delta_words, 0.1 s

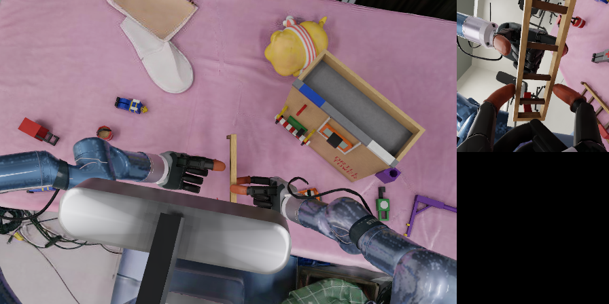R 15 913 97, -99 11 2, 11 93 34, 47, tips 29 98 121, 23 137 141, 4 69 73, -14 77 67, -32 79 67. L -19 901 139, 100 6 -1, -6 98 19, 57, tips -17 85 129, -3 134 152, 7 71 81, 25 77 72, 45 80 77. Camera 1111, 0 98 18, 100 0 0

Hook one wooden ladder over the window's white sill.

R right 0 close 47t500500500 L left 18 up 13 away 7 tipaway 4 cw 2 tipright 2 open 7i500500500
